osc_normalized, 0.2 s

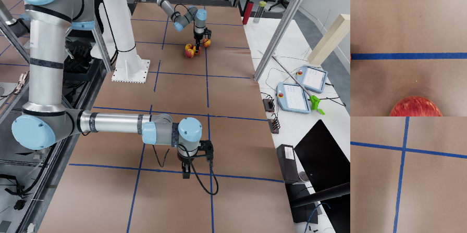R 434 -837 203, -1 -5 -100, 8 -100 5, 88. L 515 268 40, 0 1 -100, -2 -100 -1, 87. Camera 399 -1114 996, -2 57 -82, 100 6 1

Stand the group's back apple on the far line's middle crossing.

[0.000, 0.000, 0.000, 0.000, 0.000, 0.000, -1.00, 0.001, 0.001, -0.014, 0.003, 0.000, 0.004, -0.09]
